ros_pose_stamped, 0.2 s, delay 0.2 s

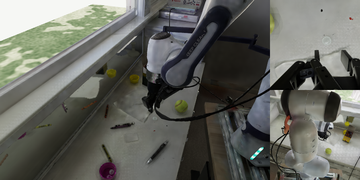R 401 -85 65, 0 0 -100, 63 78 0, 44. Camera 378 511 645, 15 -77 -63, -98 -19 0
pose: {position: {x: 0.4011, y: -0.0853, z: 0.0653}, orientation: {x: 0.335, y: 0.942, z: 0.000, w: 0.000}}
gripper: {position: 0.0442}

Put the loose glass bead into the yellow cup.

pose: {position: {x: 0.3967, y: -0.0804, z: 0.0508}, orientation: {x: 0.336, y: 0.942, z: 0.000, w: 0.000}}
